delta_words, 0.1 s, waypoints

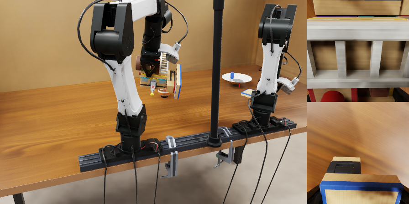R 488 454 1069, 0 100 -1, -72 0 -70, 64. L -16 289 963, -9 95 29, -6 29 -96, 63. Camera 517, 0 40 92, 100 1 0

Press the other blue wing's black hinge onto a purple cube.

R left 5 up 16 away 20 tipaway 4 ccw 8 close 41 L down 14 near 3 tipnear 2 ccw 10 tipright 4 close 41
